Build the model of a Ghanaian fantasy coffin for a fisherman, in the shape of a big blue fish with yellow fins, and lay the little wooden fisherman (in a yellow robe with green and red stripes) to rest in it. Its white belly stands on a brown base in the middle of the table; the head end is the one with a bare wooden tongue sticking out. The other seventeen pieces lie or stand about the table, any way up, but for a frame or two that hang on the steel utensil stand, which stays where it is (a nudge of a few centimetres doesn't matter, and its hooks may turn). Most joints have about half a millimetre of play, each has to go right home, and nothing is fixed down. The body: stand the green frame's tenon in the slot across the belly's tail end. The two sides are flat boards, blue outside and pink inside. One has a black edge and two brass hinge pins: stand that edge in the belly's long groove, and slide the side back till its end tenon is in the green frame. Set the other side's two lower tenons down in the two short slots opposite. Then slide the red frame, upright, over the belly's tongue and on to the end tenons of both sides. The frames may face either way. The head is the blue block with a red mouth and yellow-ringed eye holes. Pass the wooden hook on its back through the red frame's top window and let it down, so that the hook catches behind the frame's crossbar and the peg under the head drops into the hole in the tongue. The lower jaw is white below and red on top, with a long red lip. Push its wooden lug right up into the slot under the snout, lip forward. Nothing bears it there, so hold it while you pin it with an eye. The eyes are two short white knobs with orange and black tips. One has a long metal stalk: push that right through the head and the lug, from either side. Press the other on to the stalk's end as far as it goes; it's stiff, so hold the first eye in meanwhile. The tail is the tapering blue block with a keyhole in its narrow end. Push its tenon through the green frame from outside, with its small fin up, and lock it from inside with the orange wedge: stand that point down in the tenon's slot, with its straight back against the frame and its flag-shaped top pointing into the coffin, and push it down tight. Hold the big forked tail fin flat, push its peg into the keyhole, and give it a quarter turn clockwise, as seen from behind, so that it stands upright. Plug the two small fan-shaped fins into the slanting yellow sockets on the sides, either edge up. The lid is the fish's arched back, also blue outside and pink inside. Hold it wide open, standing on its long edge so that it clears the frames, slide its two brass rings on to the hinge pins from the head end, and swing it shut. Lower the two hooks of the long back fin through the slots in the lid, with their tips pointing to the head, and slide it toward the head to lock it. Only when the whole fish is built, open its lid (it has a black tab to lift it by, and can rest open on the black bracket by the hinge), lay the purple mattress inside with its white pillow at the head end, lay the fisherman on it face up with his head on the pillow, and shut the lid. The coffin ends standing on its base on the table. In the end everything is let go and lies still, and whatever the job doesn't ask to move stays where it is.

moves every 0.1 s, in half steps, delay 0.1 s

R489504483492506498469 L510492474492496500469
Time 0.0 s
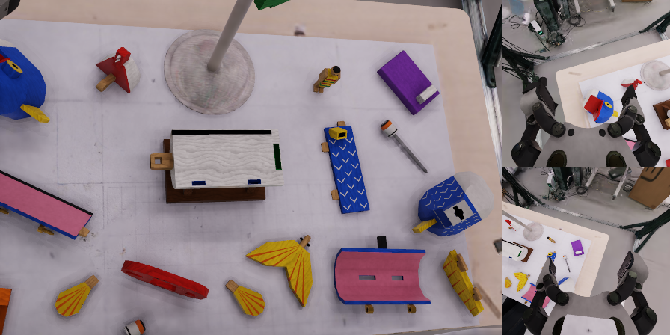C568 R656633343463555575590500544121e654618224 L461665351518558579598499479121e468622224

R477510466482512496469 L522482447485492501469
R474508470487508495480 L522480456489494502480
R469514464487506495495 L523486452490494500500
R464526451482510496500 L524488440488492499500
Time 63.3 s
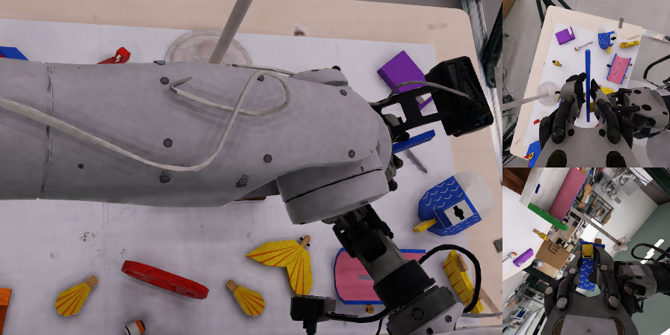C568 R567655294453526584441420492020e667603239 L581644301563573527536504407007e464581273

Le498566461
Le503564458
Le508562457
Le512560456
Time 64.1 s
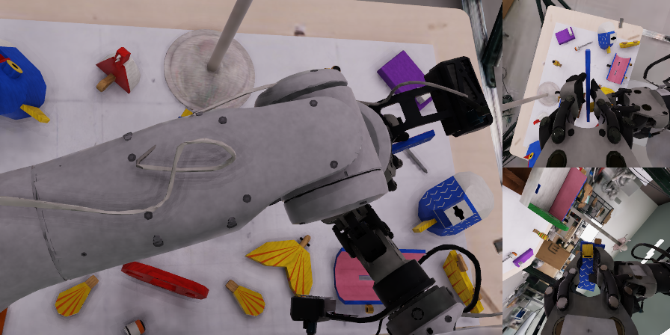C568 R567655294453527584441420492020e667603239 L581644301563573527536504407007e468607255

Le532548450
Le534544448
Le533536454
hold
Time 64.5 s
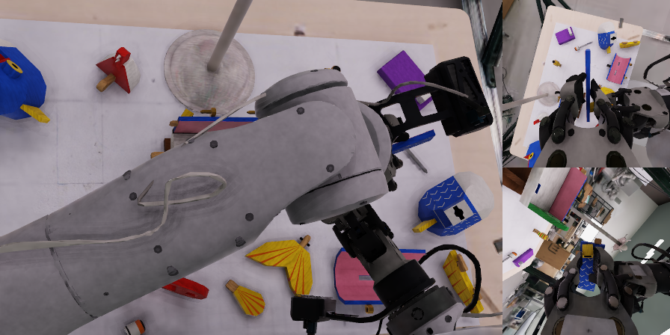C568 R567655294453527584441420492020e667603239 L581644301563573527536504407007e474616246

hold
hold
hold
R500500500500500500515
R500500500500500500515
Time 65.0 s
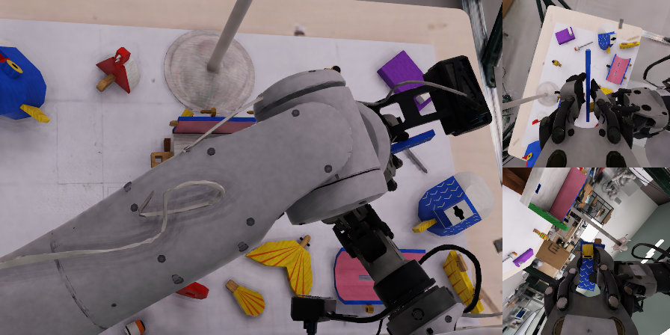C568 R567655294453527584441420492020e668603239 L581644301563573527537503407007e476618244

R500500500500500500512
L505496497
L505496497
L502496498
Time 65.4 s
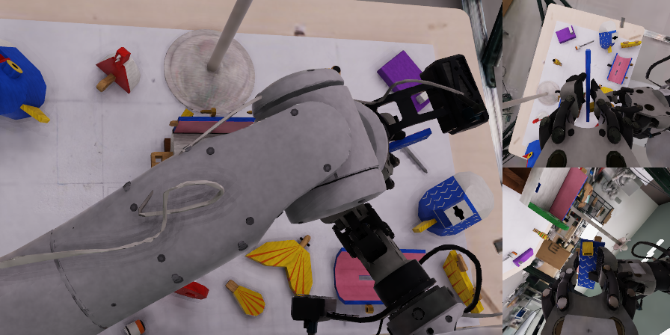C568 R568655294454527585441420492033e668603239 L580644301562573528537504407007e476618244

L502496498
R505498489 L476482497499504506494
R511494478 L452468496495508511494
R511496480 L462468504500506508494
R510498482e503488515 L456482505500506510494
R508494481e502488519 L439492497495510513494e451464526
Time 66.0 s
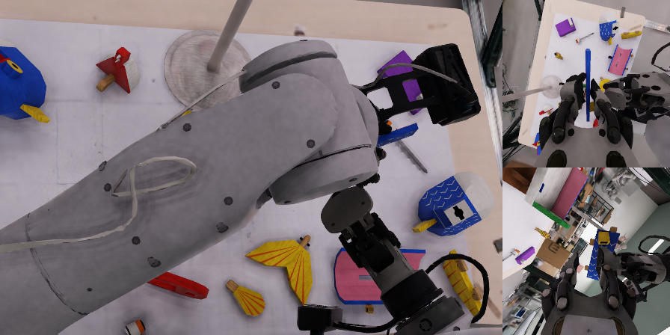C568 R569654291454527585440420493033e669602238 L572641300558578523533504406007e472615246

R508492483 L429490505497508516494e440454532
R510490484 L431508505498508518494
R510492482 L436524500497510516494
R511494480e504490511 L439532499495510515494e454462512
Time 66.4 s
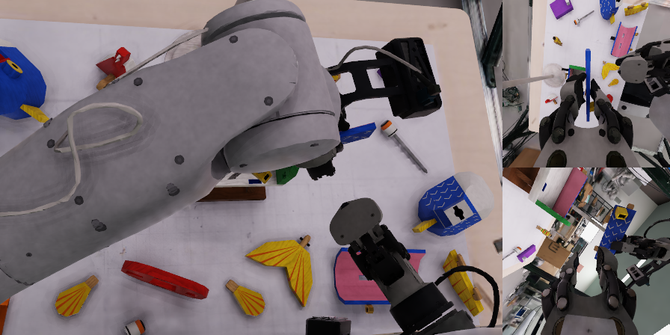C568 R571653287454526585440420492033e670600240 L559641300550585517527504404007e463608250

R512492474498498498540e507484514 L448544503497508516494e459462518
R510488474499494496540 L454556506499510516494
R512488474499494496540 L459560501495510515494
R505506487498488491525 L473564502495508515494
